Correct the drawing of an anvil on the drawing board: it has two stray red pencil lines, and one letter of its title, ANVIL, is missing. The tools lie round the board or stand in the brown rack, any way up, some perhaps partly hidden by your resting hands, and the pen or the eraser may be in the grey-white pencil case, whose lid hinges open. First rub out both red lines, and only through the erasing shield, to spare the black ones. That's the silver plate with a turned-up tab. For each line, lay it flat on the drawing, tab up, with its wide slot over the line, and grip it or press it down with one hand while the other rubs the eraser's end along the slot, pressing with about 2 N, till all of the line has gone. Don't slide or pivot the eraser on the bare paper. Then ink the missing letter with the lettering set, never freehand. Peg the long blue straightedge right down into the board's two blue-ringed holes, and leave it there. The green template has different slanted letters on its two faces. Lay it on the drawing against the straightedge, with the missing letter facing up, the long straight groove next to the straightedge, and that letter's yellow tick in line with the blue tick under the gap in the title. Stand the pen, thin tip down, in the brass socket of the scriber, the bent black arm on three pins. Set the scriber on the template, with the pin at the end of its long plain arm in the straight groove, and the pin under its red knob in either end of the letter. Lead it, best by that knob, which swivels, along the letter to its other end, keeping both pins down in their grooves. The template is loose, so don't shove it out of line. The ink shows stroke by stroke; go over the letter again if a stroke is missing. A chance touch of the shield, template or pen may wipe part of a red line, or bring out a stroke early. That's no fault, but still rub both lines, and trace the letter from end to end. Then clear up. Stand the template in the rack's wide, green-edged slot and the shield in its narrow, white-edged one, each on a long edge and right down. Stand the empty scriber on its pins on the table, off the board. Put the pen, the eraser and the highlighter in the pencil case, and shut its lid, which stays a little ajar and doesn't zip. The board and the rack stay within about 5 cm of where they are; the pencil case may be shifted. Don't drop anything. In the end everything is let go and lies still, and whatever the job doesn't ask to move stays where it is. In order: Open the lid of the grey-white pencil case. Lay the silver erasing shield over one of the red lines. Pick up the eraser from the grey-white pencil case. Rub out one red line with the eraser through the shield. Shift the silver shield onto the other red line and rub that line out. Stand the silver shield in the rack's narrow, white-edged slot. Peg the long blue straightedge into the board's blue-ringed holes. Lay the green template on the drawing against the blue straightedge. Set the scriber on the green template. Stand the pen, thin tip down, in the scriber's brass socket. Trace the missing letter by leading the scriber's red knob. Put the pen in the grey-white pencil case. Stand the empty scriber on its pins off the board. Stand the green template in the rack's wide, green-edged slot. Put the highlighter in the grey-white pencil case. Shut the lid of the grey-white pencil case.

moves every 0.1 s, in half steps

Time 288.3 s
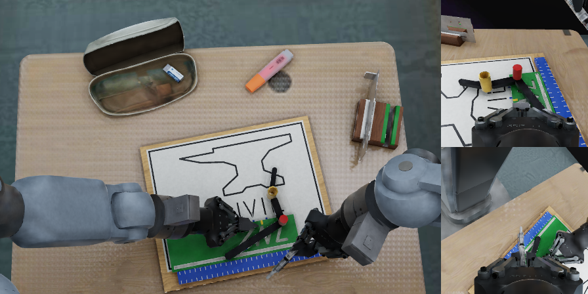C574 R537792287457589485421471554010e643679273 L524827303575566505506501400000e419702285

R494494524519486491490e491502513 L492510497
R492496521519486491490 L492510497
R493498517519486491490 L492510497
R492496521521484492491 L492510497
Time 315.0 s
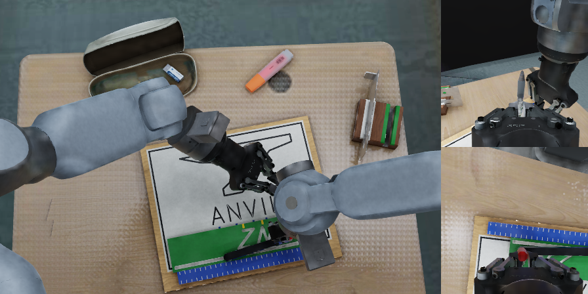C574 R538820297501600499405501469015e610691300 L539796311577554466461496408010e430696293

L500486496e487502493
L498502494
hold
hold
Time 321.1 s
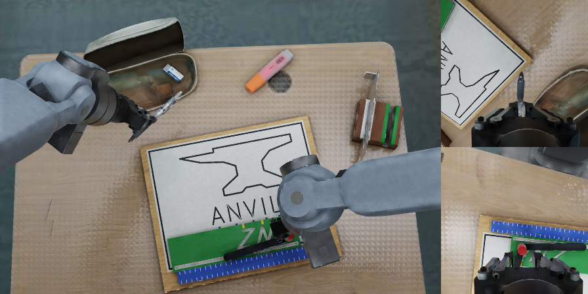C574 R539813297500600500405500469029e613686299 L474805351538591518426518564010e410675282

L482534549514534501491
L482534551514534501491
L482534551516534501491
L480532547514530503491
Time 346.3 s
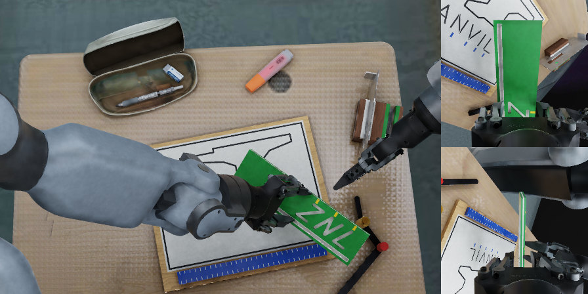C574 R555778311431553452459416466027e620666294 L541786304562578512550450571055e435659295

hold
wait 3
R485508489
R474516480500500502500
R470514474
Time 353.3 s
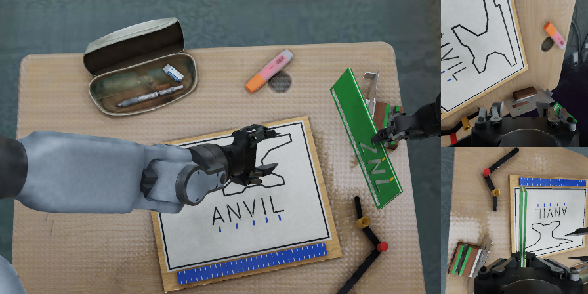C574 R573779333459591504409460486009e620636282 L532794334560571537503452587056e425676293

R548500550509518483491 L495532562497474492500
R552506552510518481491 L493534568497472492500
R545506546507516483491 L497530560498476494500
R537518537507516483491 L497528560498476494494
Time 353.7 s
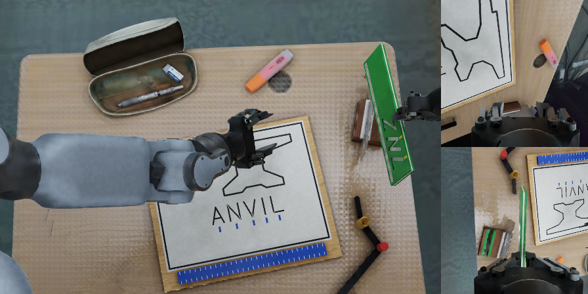C574 R582779343471595514404472494009e618634283 L531800344556569545486454588055e426684293

R534534533510518481491 L497530566498474494494
R526536520507514485491 L495528560498478494500
R513550509505514484491 L495530560498476494500
R511566509508518481491 L495532566499472492500
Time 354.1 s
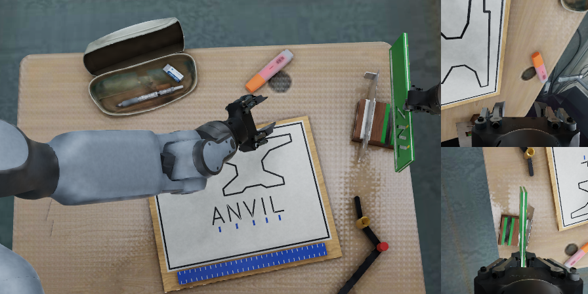C574 R589788350489596525401487507009e613638288 L530807357550568554466458584050e430694294

R504564498505514484491e485544533 L498528556498478494500
R502564494503514486491e490550531 L493528560498476494495
R502566500505516486491 L495528564498474494495
R500564498505512486491 L498528556498478494500
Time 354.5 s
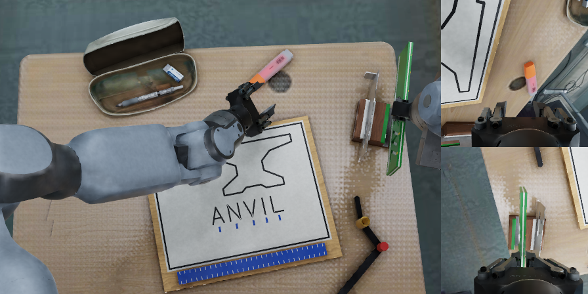C574 R591800351503595530402497518009e609646295 L530814368543567561450462578046e435702294

R500538498503506492491 L495514538500488496500
R498524498 L493510532500488498500
R500518502500502498491 L497512532498488498500e510528495
R498520498 L502512530498490496500e513530493
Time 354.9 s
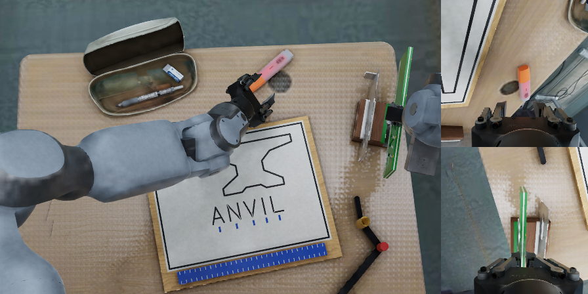C574 R591805351506595531402499520009e607651298 L529817374539567563443463574045e439707294

R498518498 L496510526500490496500
R500514500 L498508522500492498500
R498512500500502498491 L503506518500494498500
R498510500 L501504518500494498500
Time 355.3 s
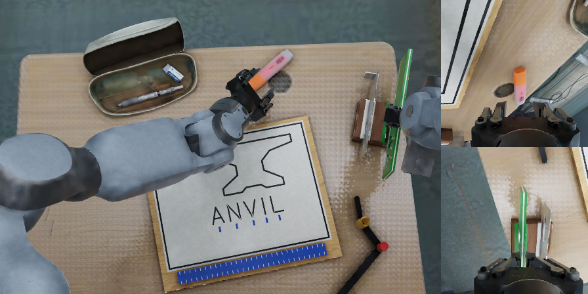C574 R591807351507595531402500521009e606653299 L528819377537566565439465571045e440710293

R496512498e506512502 L499506516500494498500
R500512498 L501504518500494498500
R500508498 L499502514
R500504498 L499498508e500512494
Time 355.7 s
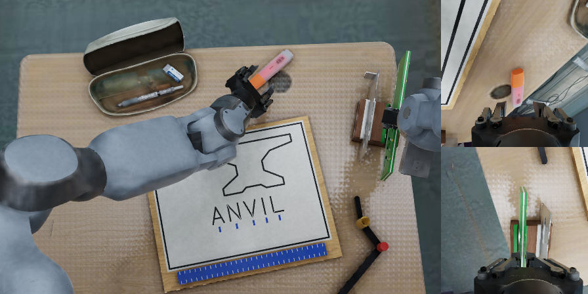C574 R591809351507595531402501521009e606655299 L528820379536566566437465569045e442712293

L502498504e498510494
hold
L498500504
L498498504
L498498504
L498498504
L500498504
L500498504
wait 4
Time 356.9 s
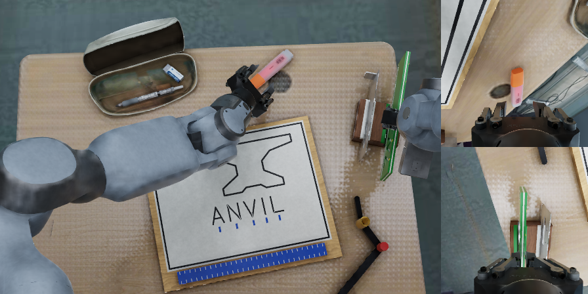C574 R591809351507595531402501521009e606655299 L528820380536566566436465569045e442713292

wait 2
R502508500
R502514498
R502516498500498500491
R500514500
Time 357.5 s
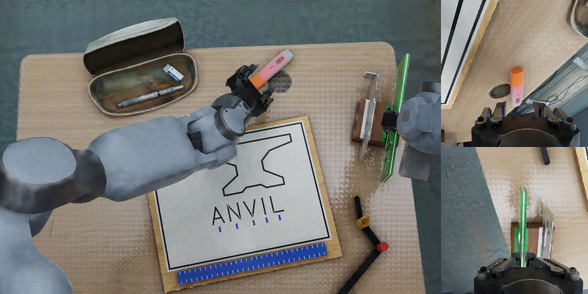C574 R591812351507595531402500521009e606657300 L528820380536566566436465569045e442713292

R500512500
R500512498
R500512498
R500506500
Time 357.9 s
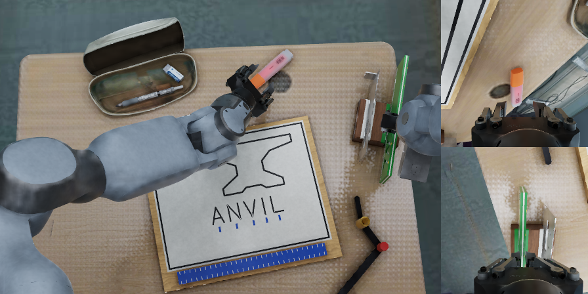C574 R591814351507595531402500521009e606659300 L528820380536566566436465569045e442713292

hold
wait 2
R498508500
R498514498
R498514498
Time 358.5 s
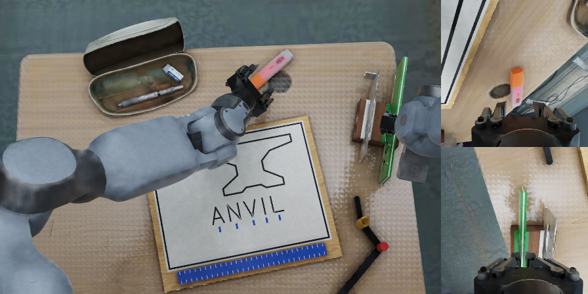C574 R591816350507595531402501520009e606660301 L528820380536566566436465569045e442713292

R500512500
R500514500
R498514500
R498510498
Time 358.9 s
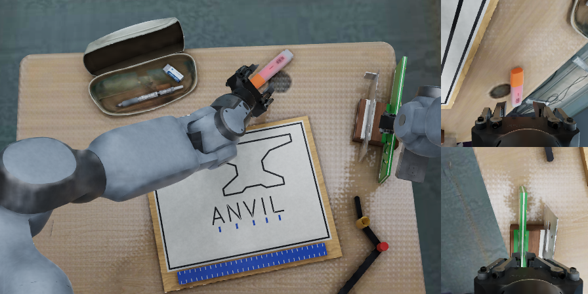C574 R591817352507595532402501521009e605662301 L528820380536566566436465569045e442713292

R499510492
R499510490
R499510490
R499510490
R499510490
R499510490
R499510490
R499510490
R499510490
R499510490
R499510490
R499510488
R499510488496500502514
R499510490496500502514
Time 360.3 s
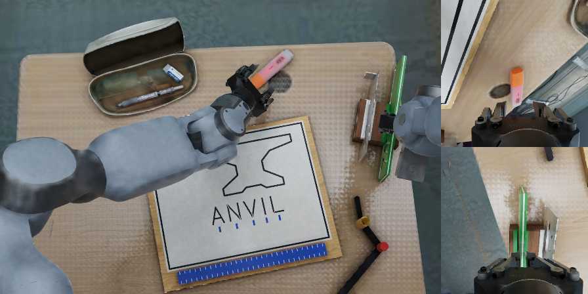C574 R591818351507595531402500520014e605662301 L528820380536566566436465569045e442713292

R499506492498500500512
R500500498
R498502496
R498502496
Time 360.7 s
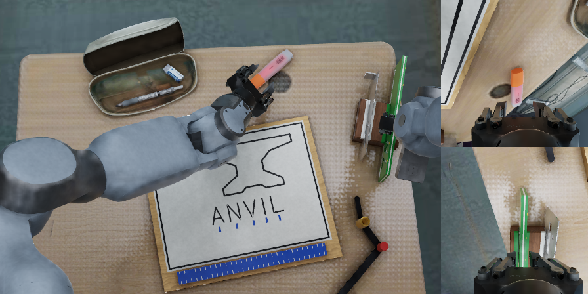C574 R591818351507595531402501520022e605662302 L528820380536566566436465569045e442713292

R498502494
R497480490
R495456486
R495442488
R497444484
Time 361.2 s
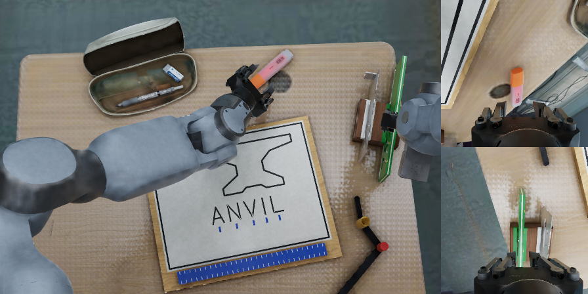C574 R591810350507595531402501520022e607656299 L528820380536566566436465569045e442713292

R499468486
R499490492
R501502492
R501502492
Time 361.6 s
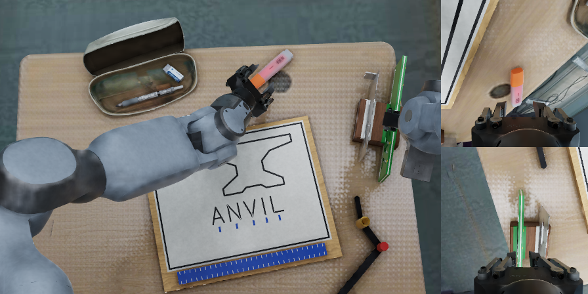C574 R590807349507595531402501520022e607652298 L528820380536566566436465569045e442713292

R500500494
hold
hold
hold
L505514512
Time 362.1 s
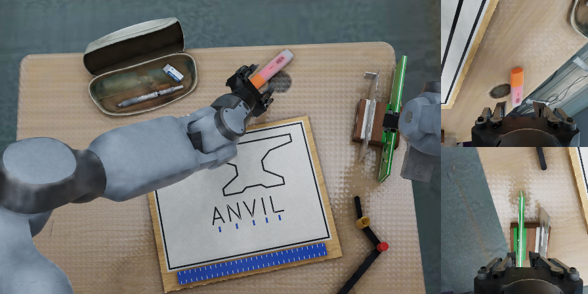C574 R590807348507595531402501520022e607652298 L529820380536566566436466569045e442713292

L510526521
L506528523
L500522522
L499518518
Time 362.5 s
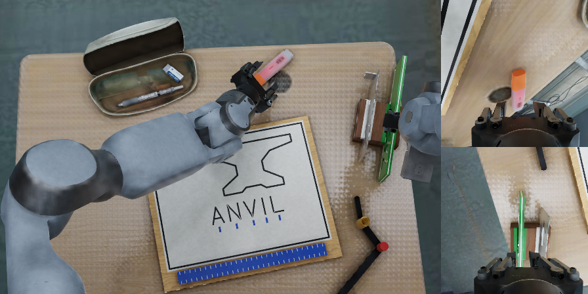C574 R590807348507595531402501520022e607652298 L531824383536566566436466569045e448716293

L501516514
L499514510
L499508508e505518490
L500508506e503520490
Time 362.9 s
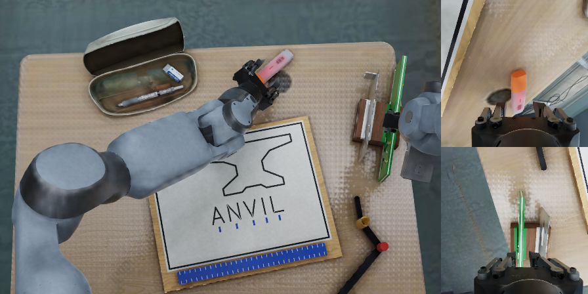C574 R590807348507595531402501520022e607652298 L532827386536566566437465569045e451719292

L500512506
L497514510
L502508506
L498502504500498502468
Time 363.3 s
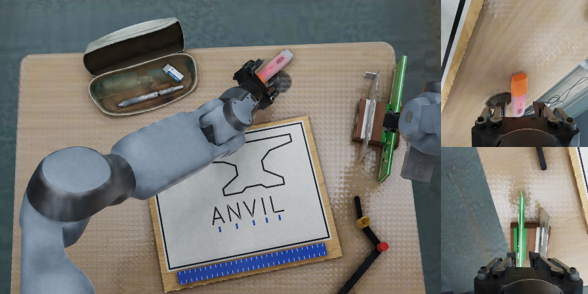C574 R590807348507595531402501520022e607652298 L532829387535566566436465569040e452721291

L498500502500498502468
L502498500500500500478
L500500500500500500493
hold
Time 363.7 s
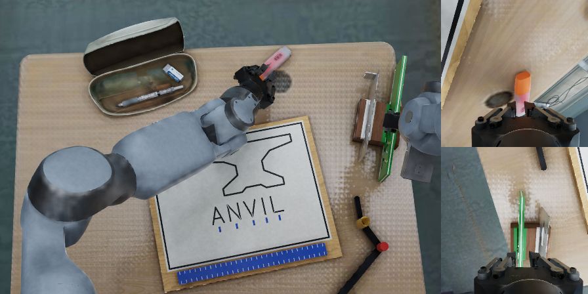C574 R590807348507595531402501520022e607652298 L532829387535566566436465569015e453721291

hold
hold
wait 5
L498502500500500500528
L500502500500500500528
